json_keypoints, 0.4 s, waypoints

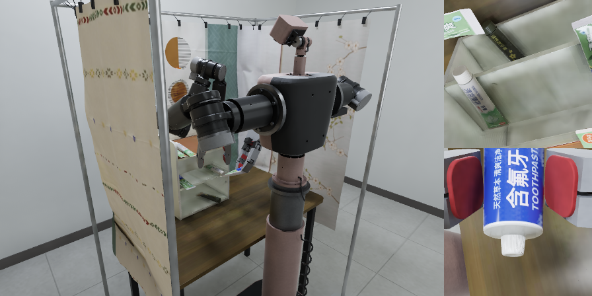R 295 -23 233, -15 66 -74, 89 -23 -39, 32. L 303 146 319, 26 -12 -96, 42 91 0, 106. Camera -596 848 805, 72 -60 -34, -64 -77 0
{"right": {"points": [313.8, -101.6, 321.7, 272.3, -17.1, 242.9, 318.5, -29.0, 222.9]}, "left": {"points": [271.6, 160.4, 433.4, 329.7, 203.1, 318.7, 276.7, 88.8, 318.5]}}

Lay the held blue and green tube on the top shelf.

{"right": {"points": [328.4, -24.2, 458.0, 331.8, 45.3, 356.9, 379.0, 23.8, 357.0]}, "left": {"points": [271.5, 160.4, 433.4, 329.7, 203.0, 318.6, 276.8, 88.7, 318.5]}}
